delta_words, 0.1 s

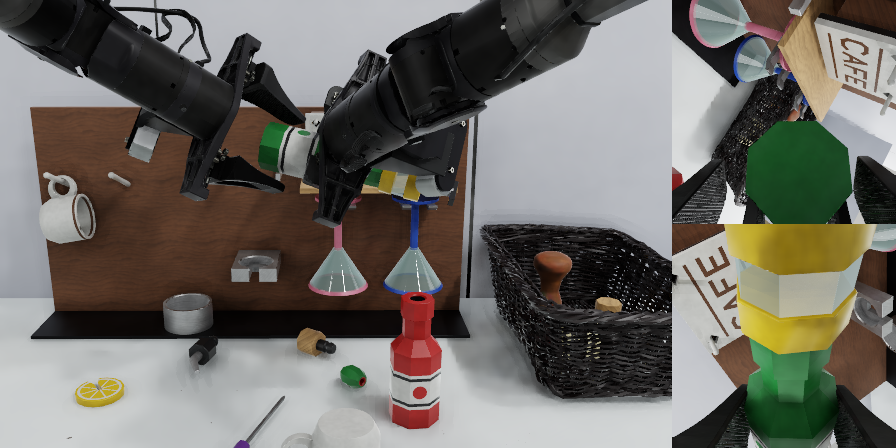R -13 125 667, -37 41 83, -26 82 -52, 44. L -55 119 671, 72 53 45, 27 -81 52, 68. Camera 355, 0 28 96, 100 0 0

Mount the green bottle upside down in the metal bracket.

R right 0 tipaway 0 close 12 L left 2 up 2 away 3 tipaway 1 ccw 1 open 1
